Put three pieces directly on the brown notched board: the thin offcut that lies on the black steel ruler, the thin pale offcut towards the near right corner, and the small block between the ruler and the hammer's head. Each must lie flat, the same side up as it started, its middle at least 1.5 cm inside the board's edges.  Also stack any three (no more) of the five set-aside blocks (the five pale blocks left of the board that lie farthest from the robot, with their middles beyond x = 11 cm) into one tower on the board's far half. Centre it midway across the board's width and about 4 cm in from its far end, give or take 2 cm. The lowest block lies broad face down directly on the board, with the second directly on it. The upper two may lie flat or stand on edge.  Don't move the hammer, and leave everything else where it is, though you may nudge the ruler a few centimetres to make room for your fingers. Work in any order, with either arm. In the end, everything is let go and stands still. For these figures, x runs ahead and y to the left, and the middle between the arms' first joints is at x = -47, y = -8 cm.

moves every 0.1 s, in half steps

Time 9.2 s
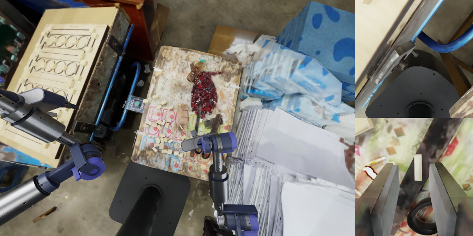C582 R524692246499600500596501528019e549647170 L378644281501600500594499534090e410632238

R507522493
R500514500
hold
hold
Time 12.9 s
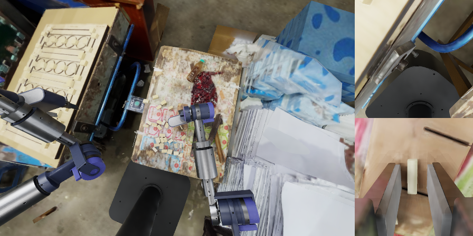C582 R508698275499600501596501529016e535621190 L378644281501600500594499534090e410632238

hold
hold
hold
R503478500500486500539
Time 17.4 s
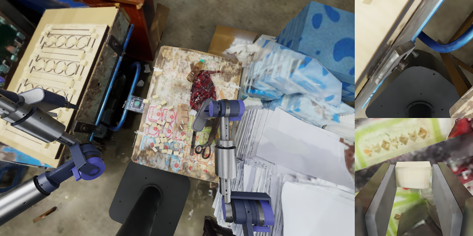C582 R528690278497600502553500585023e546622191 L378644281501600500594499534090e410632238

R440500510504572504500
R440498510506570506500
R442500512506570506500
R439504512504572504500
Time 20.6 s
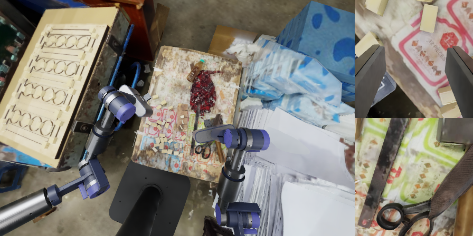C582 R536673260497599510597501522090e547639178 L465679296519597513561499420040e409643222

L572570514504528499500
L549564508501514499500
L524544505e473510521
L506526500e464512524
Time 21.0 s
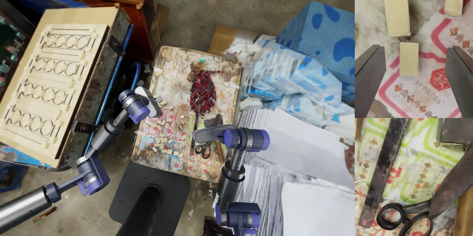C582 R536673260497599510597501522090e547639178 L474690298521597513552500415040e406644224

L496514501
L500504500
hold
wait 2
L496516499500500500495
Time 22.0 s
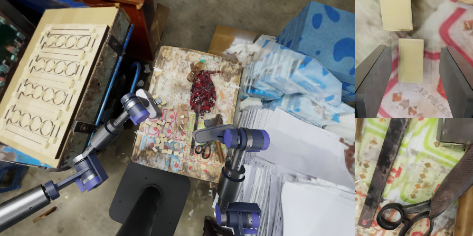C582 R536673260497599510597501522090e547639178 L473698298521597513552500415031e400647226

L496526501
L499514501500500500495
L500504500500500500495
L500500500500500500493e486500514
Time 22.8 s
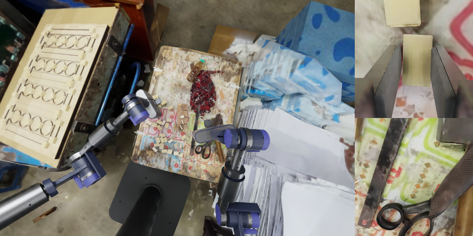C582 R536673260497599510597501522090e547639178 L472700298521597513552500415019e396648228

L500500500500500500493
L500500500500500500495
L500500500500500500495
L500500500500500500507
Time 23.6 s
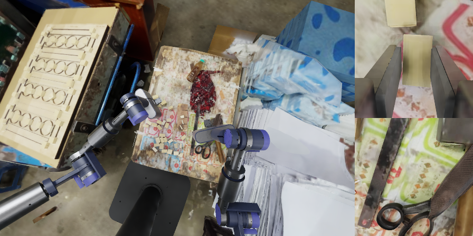C582 R536673260497599510597501522090e547639178 L473695298521597513553500415019e398646230

L557440495500492500500e535460527
L588460490500492500500e545448526
L603488489500492500500
L609494489501494499500
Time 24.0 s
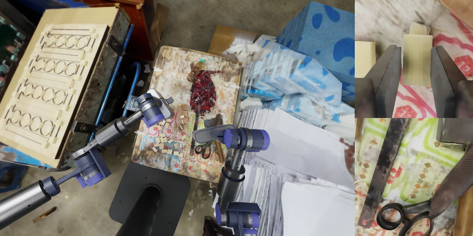C582 R536673260497599510597501522090e547639178 L491690296520597514558500419019e408635234

L608492487501494499500
L588496490
L571498493501498501500e545432512
L537508498e520460512
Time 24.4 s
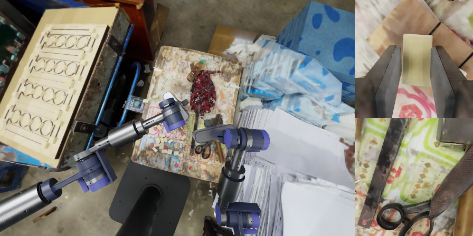C582 R536673260497599510597501522090e547639178 L508690293519597515561500421019e419623234

L510514502
L500512500
hold
hold
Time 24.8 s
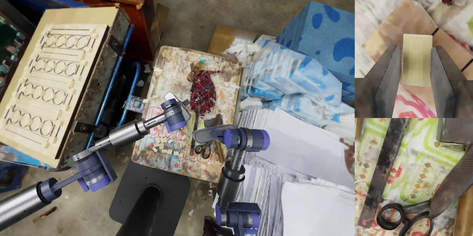C582 R536673260497599510597501522090e547639178 L509691293519597515561501421019e420621235

hold
L500510500
L501522501
L501526501
L500522500
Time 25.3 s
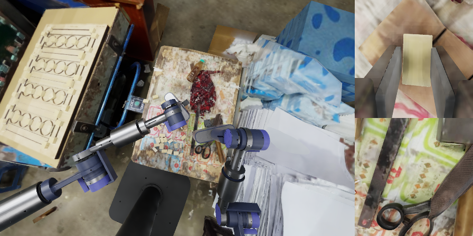C582 R536673260497599510597501522090e547639178 L508696294519597515561501421019e420621235

L500514500
L501508499
L500506500500500500514e490498513
L500502500500500500512e490498515
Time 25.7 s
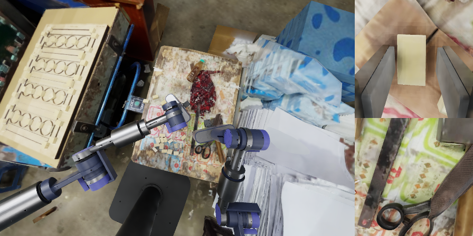C582 R536673260497599510597501522090e547639178 L509697293519597515561500420029e420621235

hold
hold
hold
hold
L496478501
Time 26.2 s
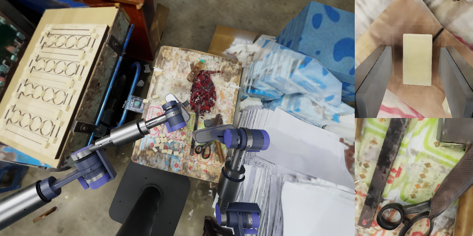C582 R536673260497599510597501522090e547639178 L509696294519597515561501420031e418621236

L490454504
L452462519
L413478534
L389498541
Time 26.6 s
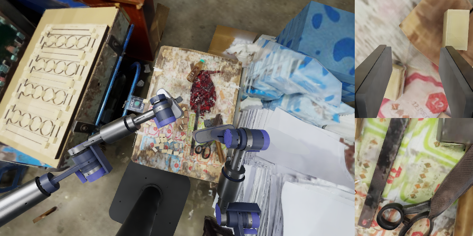C582 R536673260497599510597501522090e547639178 L497689298520597515561500421031e409628240

L389500544e410552531
L409510535e425538526
L429518527
L463522514
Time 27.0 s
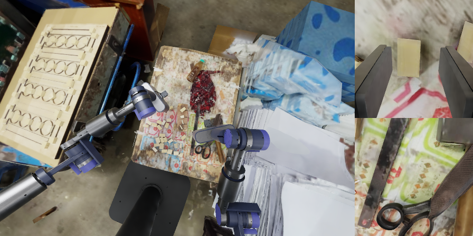C582 R536673260497599510597501522090e547639178 L480691305519597516561501421031e396636244

L489522503
L497512500
L500504500
hold
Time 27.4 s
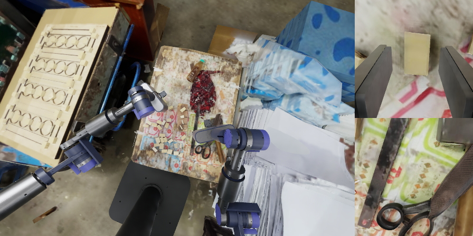C582 R536673260497599510597501522090e547639178 L479693306519597515561501421031e395637244

hold
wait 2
L501516499500502500500
L501532499500504500500
L499534499
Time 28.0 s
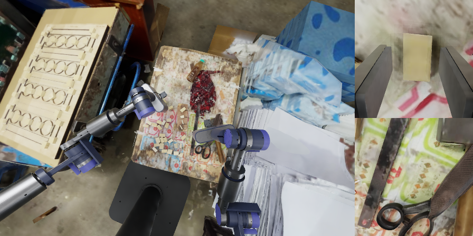C582 R536673260497599510597501522090e547639178 L479697306519597515560501420031e394638244

L500528500
L500516500500500500495
L500506500500500500495
L500500500500500500493
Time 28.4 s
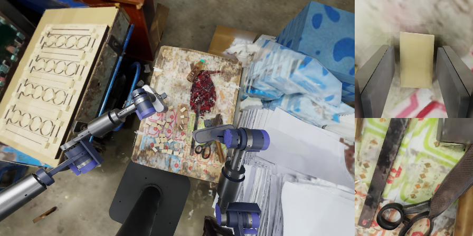C582 R536673260497599510597501522090e547639178 L479700306519597515560500420026e394638243

L500500500500500500493
L500500500500500500493
L500500500500500500493
L500500500500500500493
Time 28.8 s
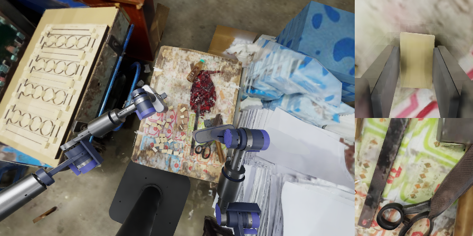C582 R536673260497599510597501522090e547639178 L479700306519597515560500420021e394638243

L500500500500500500495
L501480499500500500495
L501460499500500500507
L517440495
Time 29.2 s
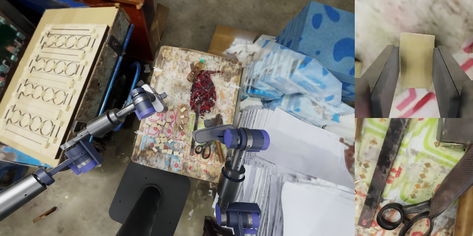C582 R536673260497599510597501522090e547639178 L479695305519597515560501420021e396637243

L534426489
L568450476501498499500
L594482465
L601494460
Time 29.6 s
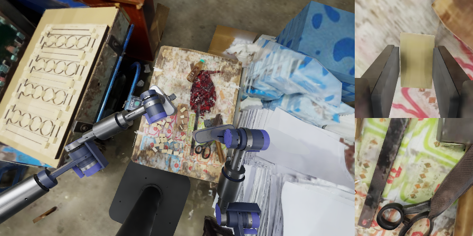C582 R536673260497599510597501522090e547639178 L494688299519597515561500421021e406629242

L598494463
L577508473500500500500
L557518478
L528522489
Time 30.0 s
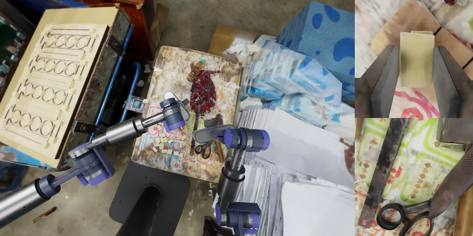C582 R536673260497599510597501522090e547639178 L508690294519597515561501420021e418620238

L509520497e500492506
L500514500e491496511
L499508501
L500504500500498500514
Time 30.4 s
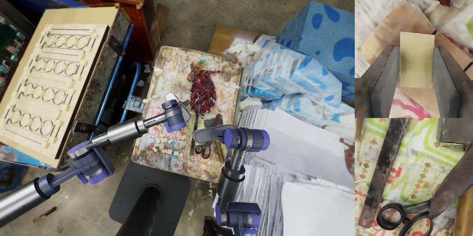C582 R536673260497599510597501522090e547639178 L509693293519597515561501420025e418619239

L500502500500498500512
hold
hold
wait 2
L494478500499504499500
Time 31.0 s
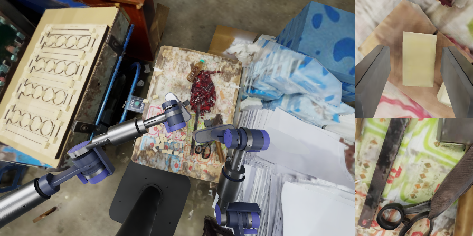C582 R536673260497599510597501522090e547639178 L509692293519597515561500420034e416620240

L489456503500508500500
L448476512500516500500
L411502517500524500500
L406526516499518501500
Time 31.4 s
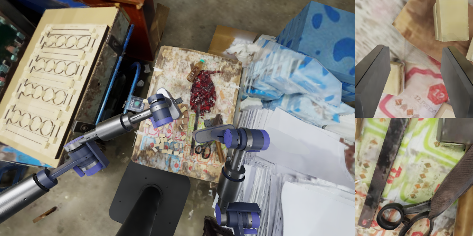C582 R536673260497599510597501522090e547639178 L497688296521597513550501413034e406627244

L428530512500512500500
L460530508
L487526501e484506507
L500512500e493498507
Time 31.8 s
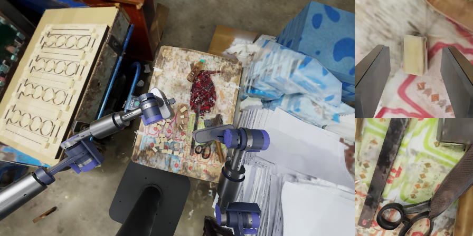C582 R536673260497599510597501522090e547639178 L491693297522597512546501411034e398633245

hold
hold
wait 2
L499516501500498500495
L496532504500496500495
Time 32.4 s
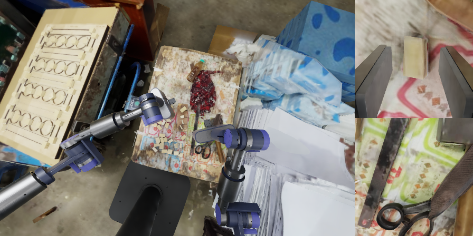C582 R536673260497599510597501522090e547639178 L491695297522597512547500412030e398633246

L496536501
L499530499
L500516500499500501495
L500506500499500501495
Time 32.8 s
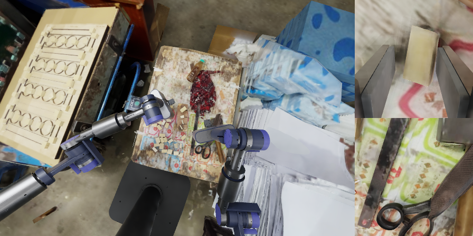C582 R536673260497599510597501522090e547639178 L489701298521597512548500412027e398634245

L500500500500500500493
L500500500500500500493
L500500500500500500493
L500500500500500500493
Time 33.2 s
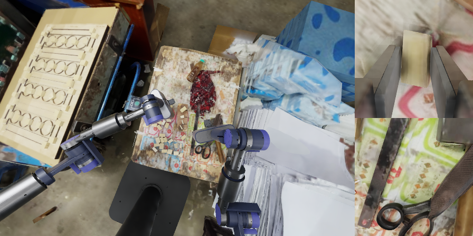C582 R536673260497599510597501522090e547639178 L489701298521597512548500412019e398634245

L500500500500500500493
L500500500500500500495
L500478500500500500495
L501454501500498500507
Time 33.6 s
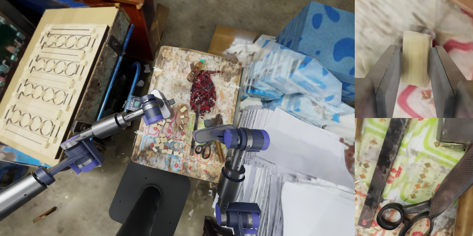C582 R536673260497599510597501522090e547639178 L490698297521597512548501412018e399633245

L511426500501490499500
L518406496500484500500
L558434488500484500500
L594468482501484499500
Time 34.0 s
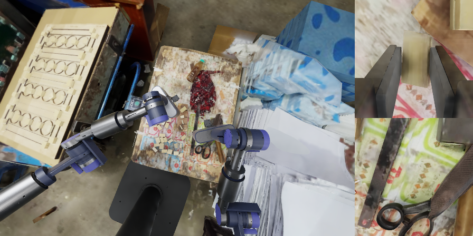C582 R536673260497599510597501522090e547639178 L498684296519597514558500419018e406626246

L587496480501490499500
L567514485501494499500
L533522493
L509520497
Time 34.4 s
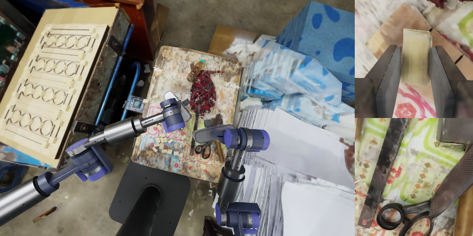C582 R536673260497599510597501522090e547639178 L509687293520597515561500421018e416619241

L501514499
L500508500e496492510
L499504501500500500514e494490514
L499500504500500500512
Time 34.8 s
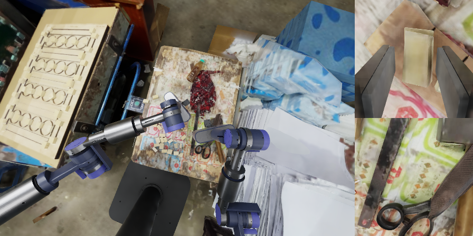C582 R536673260497599510597501522090e547639178 L509689293519597515561500421029e415618242

hold
hold
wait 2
L501482499
L499462499
